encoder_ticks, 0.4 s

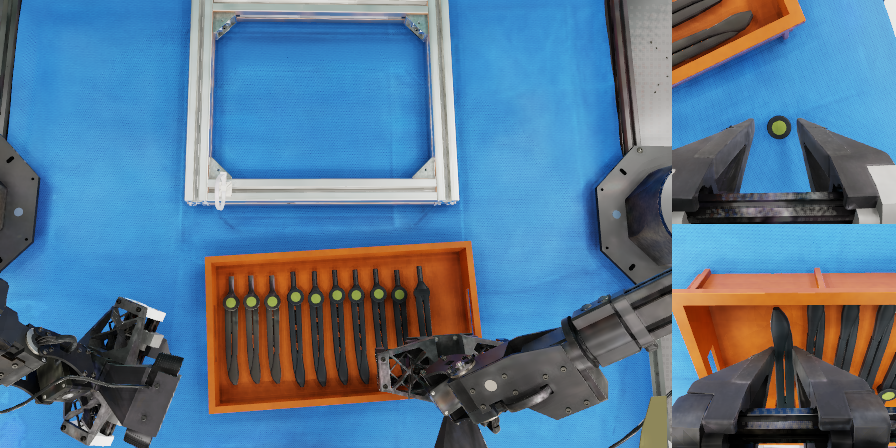R joints 31 17 18 -6 58 -60, -177 -134 39, 12 0 -99, -8 100 -1, 12. L joints -43 -1 48 23 23 -43, -203 198 40, -13 -38 -92, -94 34 0, 30. Camera -162 16 787, 19 -4 -98, 1 -100 4
2402,2244,2258,1981,2709,1369,12,1562,2039,2589,2312,2311,1563,30

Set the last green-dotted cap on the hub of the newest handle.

2402,2244,2258,1981,2709,1369,0,1560,2057,2593,2299,2301,1575,31
